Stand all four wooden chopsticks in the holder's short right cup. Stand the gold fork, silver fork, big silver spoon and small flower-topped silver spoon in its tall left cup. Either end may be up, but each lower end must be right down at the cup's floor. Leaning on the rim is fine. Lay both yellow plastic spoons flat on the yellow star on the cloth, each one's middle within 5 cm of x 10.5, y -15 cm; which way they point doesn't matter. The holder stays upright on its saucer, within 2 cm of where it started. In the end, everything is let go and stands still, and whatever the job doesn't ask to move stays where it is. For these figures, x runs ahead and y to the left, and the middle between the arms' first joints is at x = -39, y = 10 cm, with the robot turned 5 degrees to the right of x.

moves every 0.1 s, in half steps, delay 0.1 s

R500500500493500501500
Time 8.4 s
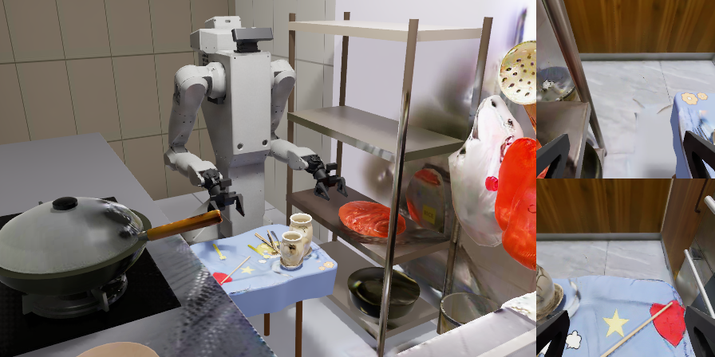C520 R467685652545538419412501452089e395672794 L572689709542540418411501455089e495672848

R502498501486502501500 L501504503
R506506506472496510500 L499504502
R511516513465490518500
R512526516455488528500
R513526514449486536500
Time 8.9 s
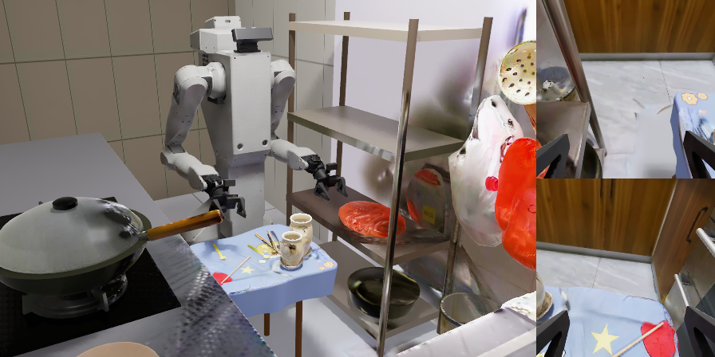C520 R469685652545522414415481451089e390671794 L572689709542540418411501455089e495672848

R520532518452486542500e443494467
R518532517453490545500
R519532515459494551460
R519532510465498556460
R519528508473502558460
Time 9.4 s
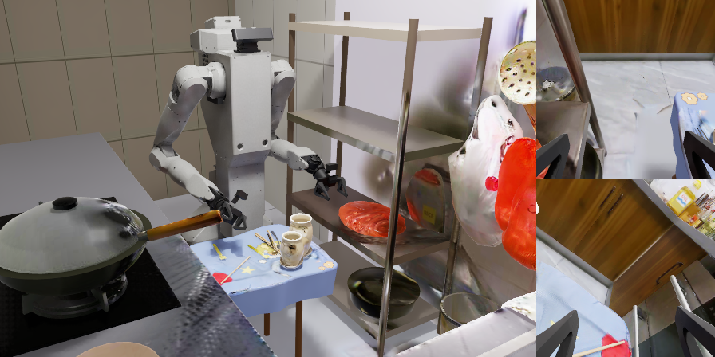C520 R473695657547507412440429462064e380670787 L572689709542540418411501455089e495672848

R518524505479506561468
R517522502487508563484
R517522502494510562495
R513520498499510561500
R510518494504510561500
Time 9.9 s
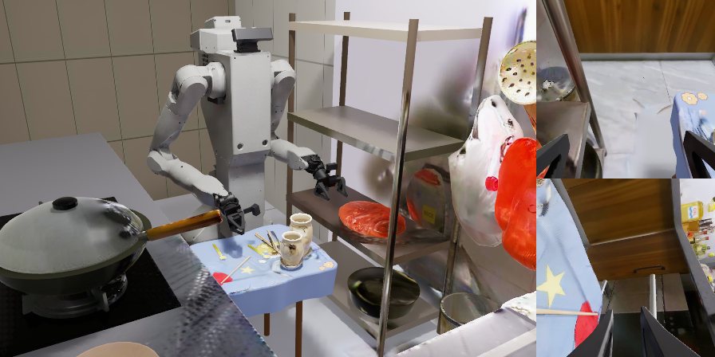C520 R476704659533521408490404474021e378672780 L572689709542540418411501455089e495672848

R508510489508510557500
R509504484512508550500e527520453
R506502480516506547500e543522471
R508508489523506546500
R513516493534500550500
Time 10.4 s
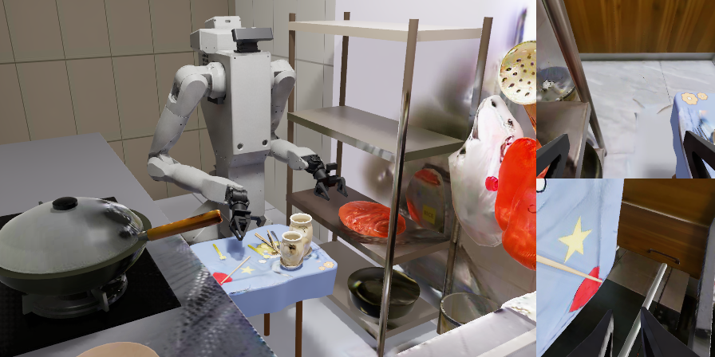C520 R475710657510544411532414461021e381675767 L572689709542540418411501455089e495672848

R507512483540498553500e568526455
R496510469548492555500e568524441
R499512472556488553500e566522424
R505512478560476544500e547514407
R503506470557470533500e536506404
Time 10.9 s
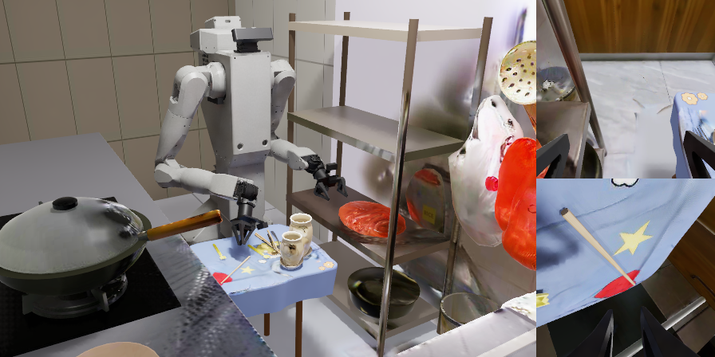C520 R475716656491576436564455438021e391679754 L572689709542540418411501455089e495672848

R498504465551468518500
R495510470551466514500
R497514480544466510500
R501514482537468506500
R503512490525478500500
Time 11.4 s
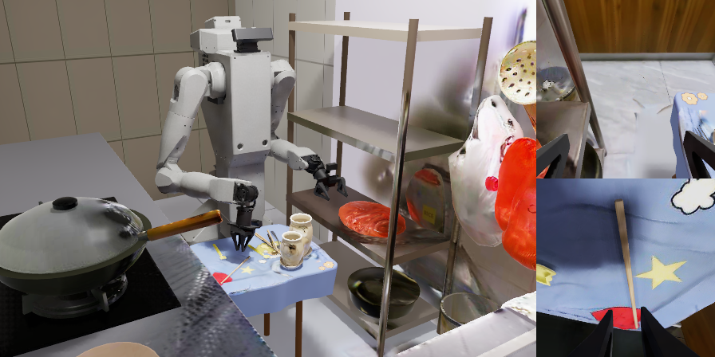C520 R474720651489596474586496449021e397679735 L572689709542540418411501455089e495672848

R502512492516490495500
R503510499507496495500
R505504503e491496488
R505500503e490496490
hold
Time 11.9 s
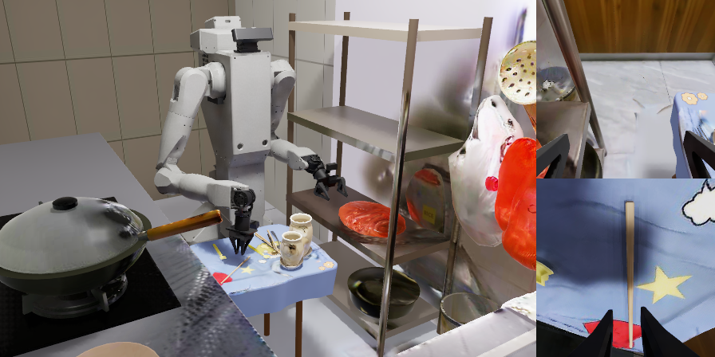C520 R473723650491598484589501455021e397678730 L572689709542540418411501455089e495672848

R505496498
R506498501
R506498501
R504500502
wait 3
R503506499
R504514497
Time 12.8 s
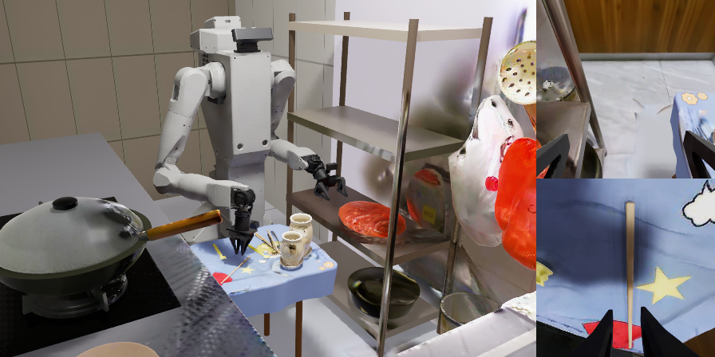C520 R473723650492598484589500455021e396678730 L572689709542540418411501455089e495672848

R505528498500498500500
R503544499
R501548503e491496488
R501544503e490494485
R495530497
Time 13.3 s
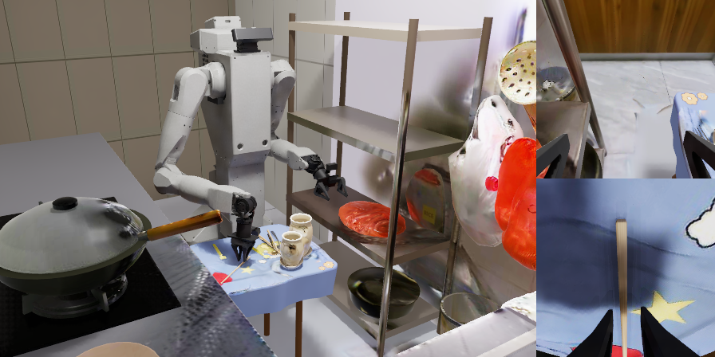C520 R476731651493599484590499457021e396678729 L572689709542540418411501455089e495672848

R490518490
R494508494
R497504496
R497504496
R497504496
R497504496
R497504496
R496504498
R496504498
R498504499
R498504499
R496502498
R496502498
R498502499
hold
R497508496
R496512498
R498512499
R497510496
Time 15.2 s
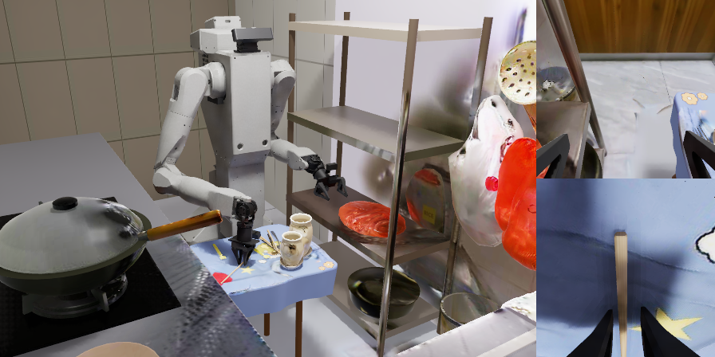C520 R475734650493599484590500456021e396677728 L572689709542540418411501455089e495672848

R498508495
R498508495
R498508495
R498508495
R498508495
R498508495
R498508495
R498508495
R498508495
R497508496
R498508495
R498500495
R498490495
R497496496
R498502499
hold
Re493496492
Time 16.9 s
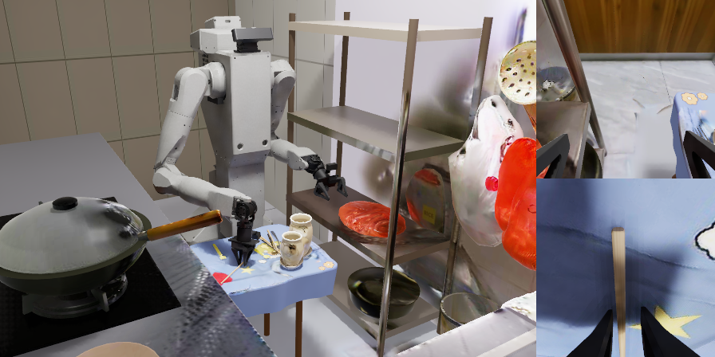C520 R475734650493598483590499457022e396677728 L572689709542540418411501455089e495672848

R499500502502498501495e493496492
R496500500501498503495
R498500499500500500490
R500500500500500500491
R502500501500498500493
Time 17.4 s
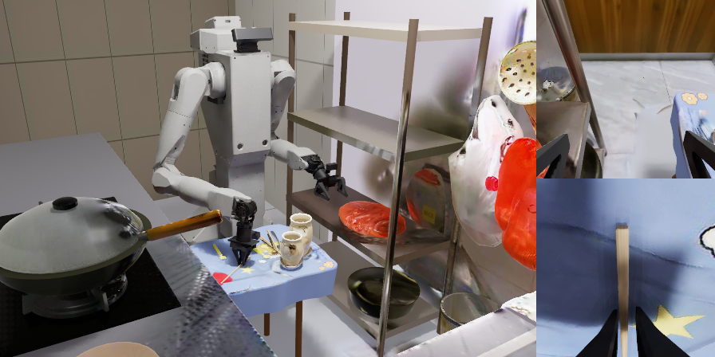C520 R475734649492598484590500456011e395677727 L572689709542540418411501455089e495672848

R502500501501498498495
R502500501501500498495
R502500501500500500495
R502500501500500500495
R502500501500500500495
R502492501500500500505
R502484501
R501468503
R497454501
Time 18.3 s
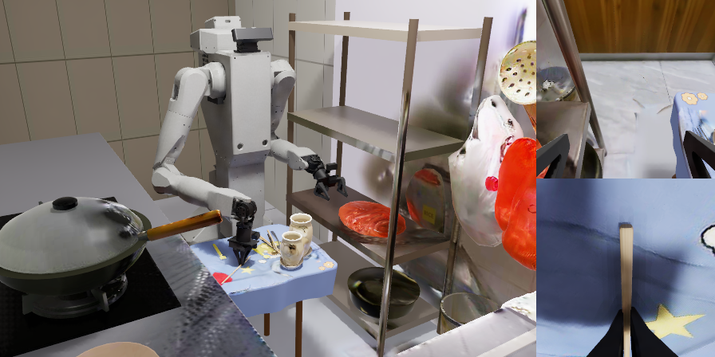C520 R475733650492598484590500457005e395677726 L572689709542540418411501455089e495672848

R498456499e484490480
R496468498e483490477
R492480494
R495490497
R497496501
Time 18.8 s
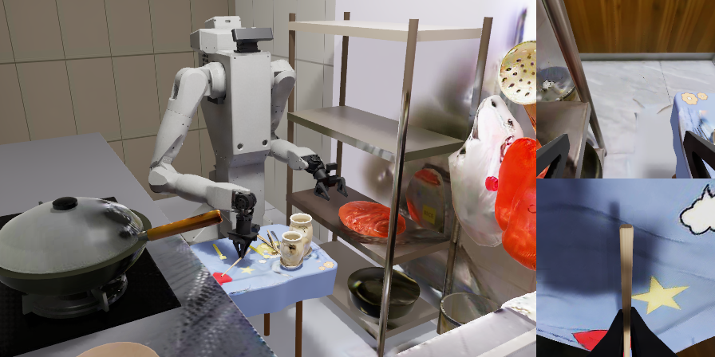C520 R475726649493598483590499457005e392675724 L572689709542540418411501455089e495672848

R499496502
hold
hold
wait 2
R500486500501500498500
R503474499500498496500
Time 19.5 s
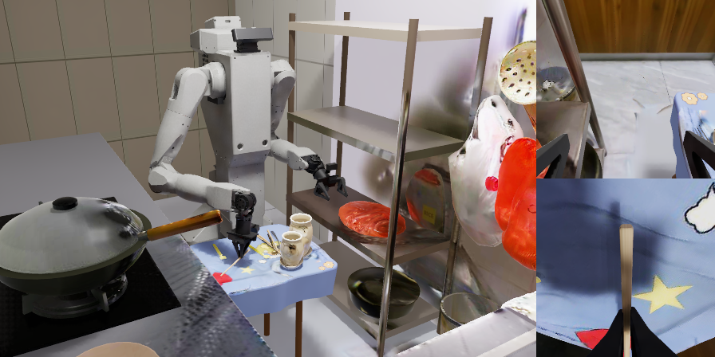C520 R474726650492598484590501457005e392675723 L572689709542540418411501455089e495672848

R515450497507500483500
R523434494513504471500e484488480
R535422489520512459500e485488476
R542418486523516453500
R549420485526520451500
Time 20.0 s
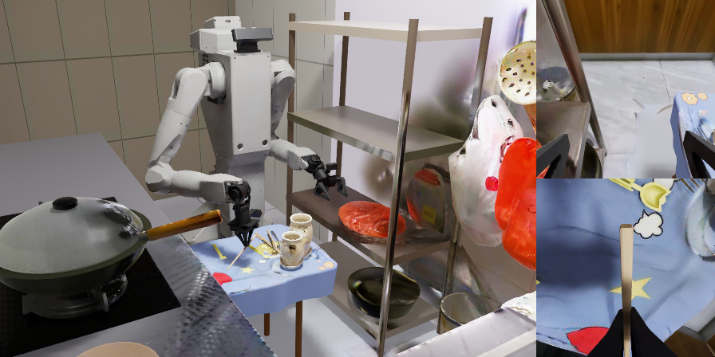C520 R481712650516599497586485451005e391674721 L572689709542540418411501455089e495672848

R562428495532520449500e515500490
R571432504535520448500e515500485
R557428495534520454500
R551424486533522456500
R568420500535522455500e539510503
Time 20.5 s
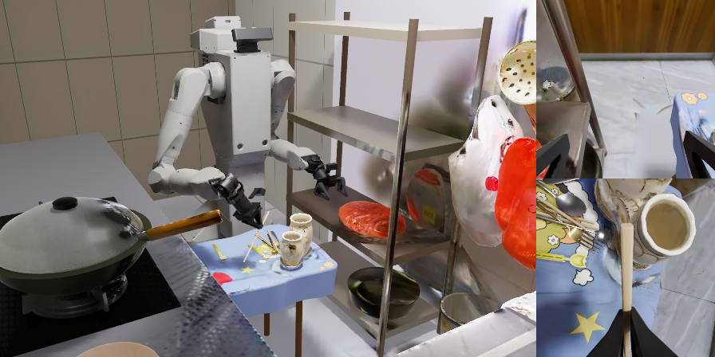C520 R495691647558580516563468429005e396675719 L572689709542540418411501455089e495672848

R578416510536522458500e538508505
R564414503534524462500
R558410490532530465500
R566412499537532465500
R568424505536534472500e570516542
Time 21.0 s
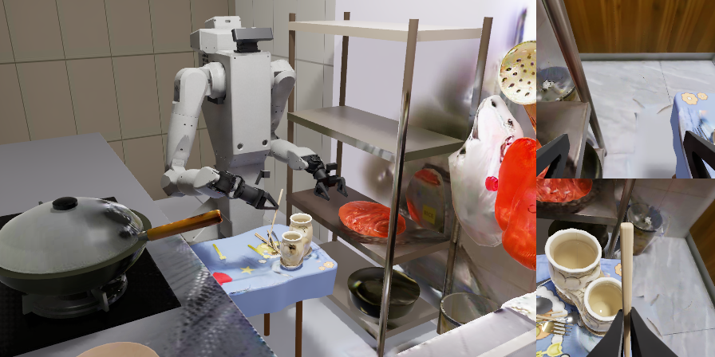C520 R511670646586548518532477408005e409678724 L572689709542540418411501455089e495672848

R561434501534536475500e569514549
R542458498529540484500
R531478496526544489500
R530504507523542494500
R528522511519544499500
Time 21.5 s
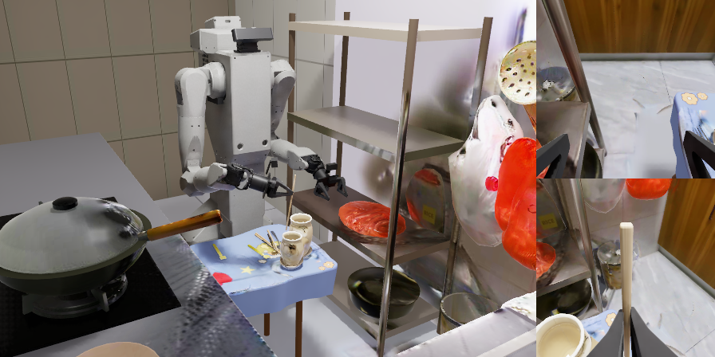C520 R523657644595531494494500400005e425681737 L572689709542540418411501455089e495672848

R519550510512530502500e514504567
R515570515507514504500e484504542
R496596507502504505500
R481608497500506504500
R485610508e455504521
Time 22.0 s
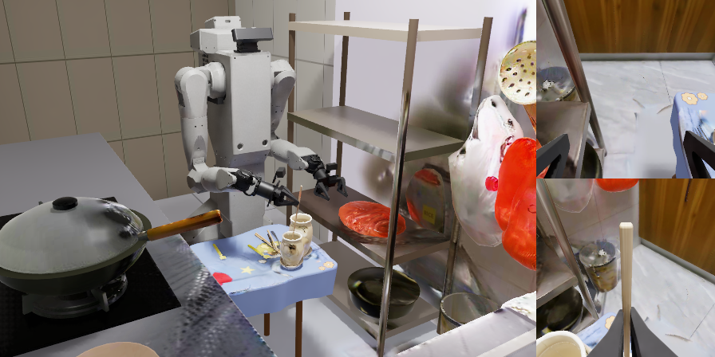C520 R527670646592532478475505403005e429682750 L572689709542540418411501455089e495672848

R487606511e450504512
R485578508
R487552500
R496522500
Re489500494
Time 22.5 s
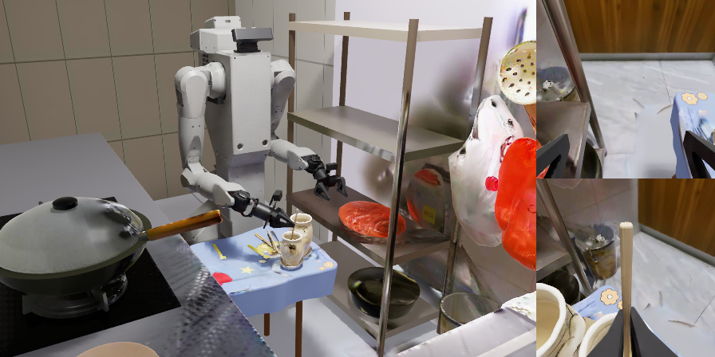C520 R524691647591534479475507403005e422683754 L572689709542540418411501455089e495672848

Re489500494
hold
hold
hold
hold
R500500500500500500514
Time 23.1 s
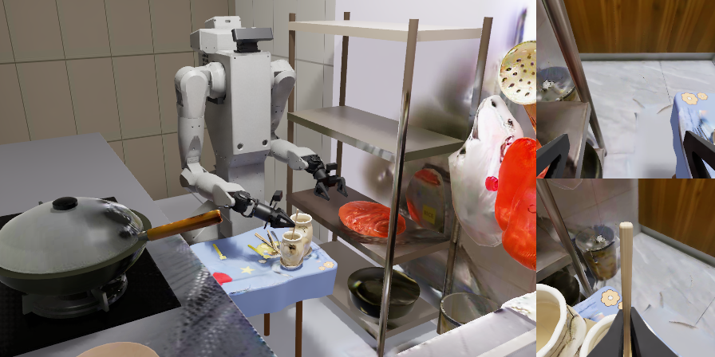C520 R525691647592534479475507404005e421683753 L572689709542540418411501455089e495672848

R498500499500500500513
R498500499498500499509
hold
hold
hold
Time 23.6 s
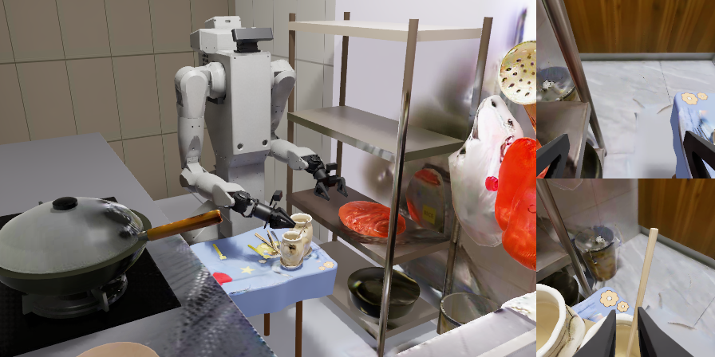C520 R525691647592533478475506403017e421683753 L572689709542540418411501455089e495672848

R493496505
R484494512497498496500
R476504537483486498500
R466524559472476501500
R460550583461468509500
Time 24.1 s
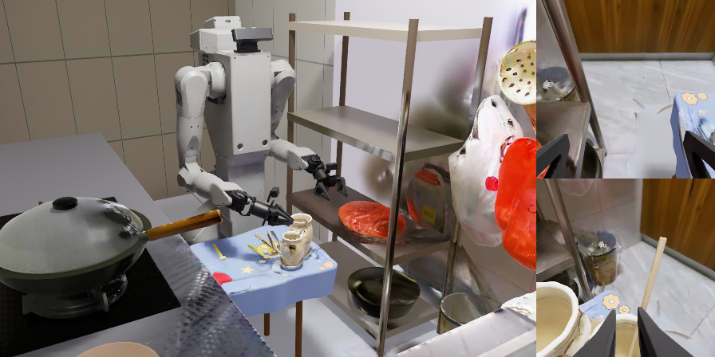C520 R522688651594529481481498402017e416683755 L572689709542540418411501455089e495672848

R465562599457464513500e390488514
R473568606456462519500e394484507
R476568600454464523500
R480558592454464527500
R486552590454464530500
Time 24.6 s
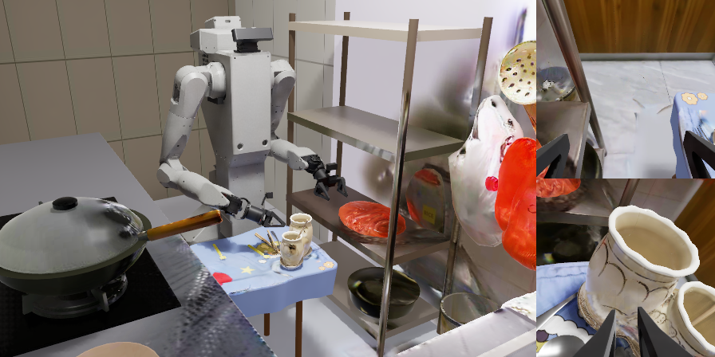C520 R516704676592539498515460410017e393680757 L572689709542540418411501455089e495672848

R487544584455464533500
R483540577456464535500
R481534569459464539500
R479530561460466540500
R480518546461468538500
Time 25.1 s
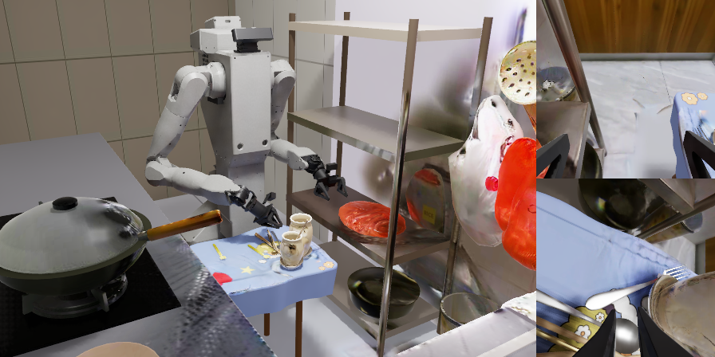C520 R513716698573568506558443442017e381676752 L572689709542540418411501455089e495672848

R477514542463468539500
R476512537466468538500
R477510535468468538500
R476508528470470539500
R479506527470470539500
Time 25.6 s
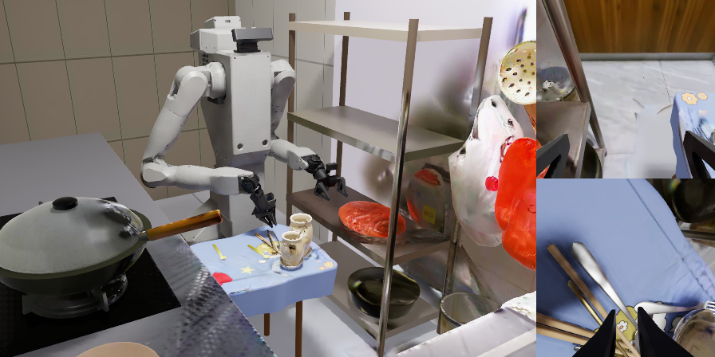C520 R506722710542591499589459479017e379675742 L572689709542540418411501455089e495672848

R480506525472468539500
R482508525475466539500e534504457
R487510516478468533500e537506461
R495508509481472531500
R499512502488484523500
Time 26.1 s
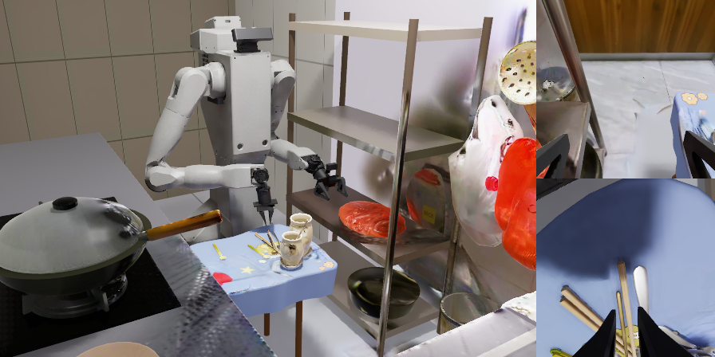C520 R499724718511598486599491513017e385676733 L572689709542540418411501455089e495672848

R505514503494490511500
R504508502498496504500
hold
hold
hold
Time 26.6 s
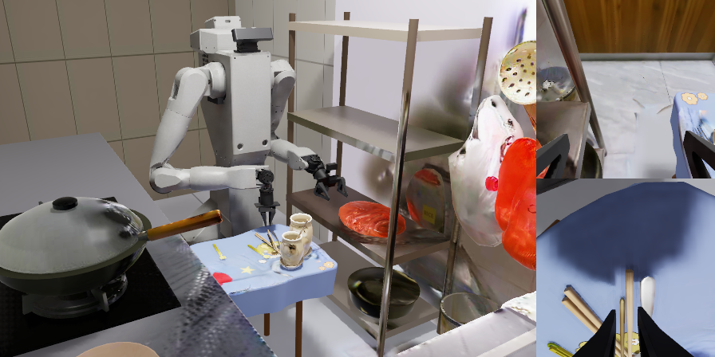C520 R499726719504598483598499519017e389677732 L572689709542540418411501455089e495672848

R500500504500500500496
R499502511
R499510522
R498518533500498500500
R496528532
R499534522
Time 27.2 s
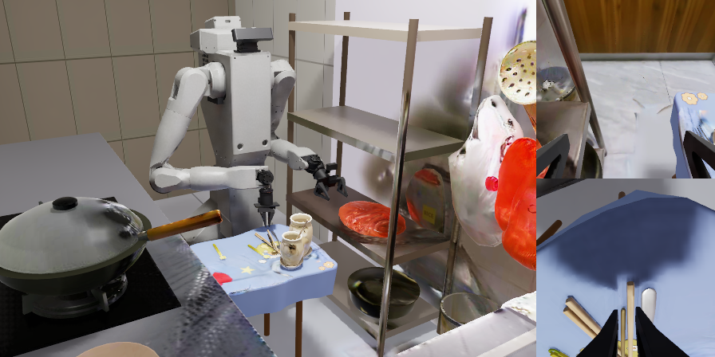C520 R499729722504598482598500520013e388677733 L572689709542540418411501455089e495672848

R500528509
R500518504
R501508498
R501506494
R503504486
